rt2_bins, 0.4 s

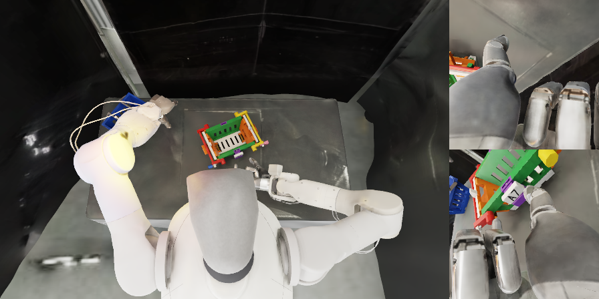R 356 -88 113, 91 37 -18, 38 -93 -2, 57, tips -55 -61 201, -52 -129 201, -25 -77 96, -5 -80 91, 13 -87 82. L 578 237 136, 10 8 -99, 98 -18 9, 91, tips -59 46 197, -61 154 196, -25 77 98, -4 79 93, 14 85 83. Camera 47 2 1210, 32 -1 -95, -3 -100 0

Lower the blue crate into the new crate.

0 128 128 128 128 128 128 97 128 128 128 128 128 128 128 128 128 128 128 128 128 128 128 135 212 131 176 123 85 0 128 128 128 128 128 128 128 128 128 128 128 128 128 128 128
